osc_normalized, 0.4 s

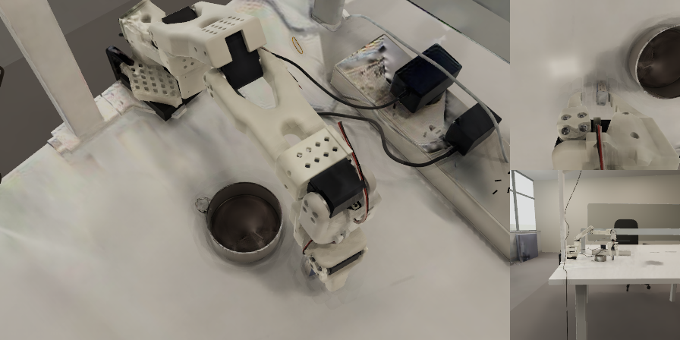R 273 -70 31, 1 -1 -100, -95 30 -1, 30. Camera 325 -225 530, -31 34 -89, 73 68 0

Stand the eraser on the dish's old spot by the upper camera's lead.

[0.001, 0.000, -0.001, 0.002, 0.009, 0.000, 0.50]
